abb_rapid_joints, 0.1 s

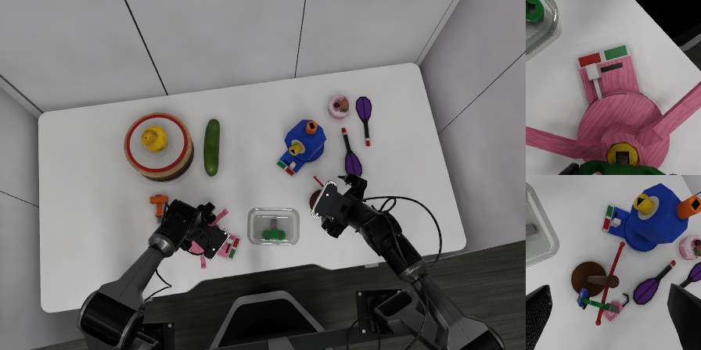R joints 26 67 -50 -4 44 -35, 274 -194 228, 53 20 -82, 76 -54 36, 89. L joints -33 96 -61 2 56 105, 257 150 102, 2 0 -100, -67 75 -1, 63. Camera 65 2 1257, 27 -3 -96, -13 -99 0
T_ROB_R: MoveAbsJ [25.9,66.8,-50.0,-3.6,43.5,-34.5], vmax, fine, tool0;
T_ROB_R: g_MoveTo 89.0;
T_ROB_L: MoveAbsJ [-32.9,95.6,-60.6,1.9,56.0,104.8], vmax, fine, tool0;
T_ROB_L: g_MoveTo 62.5;

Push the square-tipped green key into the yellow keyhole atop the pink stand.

T_ROB_R: g_MoveTo 89.8;
T_ROB_L: MoveAbsJ [-33.0,95.8,-60.8,1.8,55.9,115.6], vmax, fine, tool0;
T_ROB_L: g_MoveTo 49.3;
